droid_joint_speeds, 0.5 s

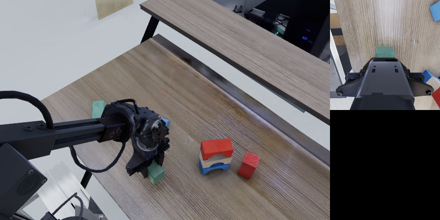R joints 7 -6 49 0 49 -78, 201 31 55, -1 -1 -100, 100 -8 -1, 29. Camera 38 -180 589, 43 43 -79, 71 -70 0

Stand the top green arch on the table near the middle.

[-0.33, 0.06, 0.07, 0.01, -0.13, -0.44, 1.00]
